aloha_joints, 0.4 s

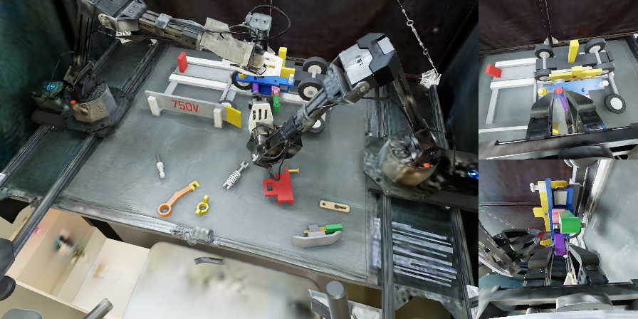R joints 17 36 21 -88 93 -123, 90 -39 108, 97 26 1, 2 -2 -100, 21. L joints -1 32 -20 47 85 -98, 140 -22 166, 74 4 -68, 0 -100 -6, 13. Camera -563 -161 708, 57 15 -81, 25 -97 -1
[-0.024, 0.553, -0.346, 0.826, 1.488, -1.708, 0.22, 0.305, 0.628, 0.374, -1.535, 1.616, -2.140, 0.35]

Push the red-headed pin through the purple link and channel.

[-0.024, 0.564, -0.330, 0.829, 1.474, -1.728, 0.00, 0.305, 0.628, 0.374, -1.535, 1.616, -2.140, 0.09]
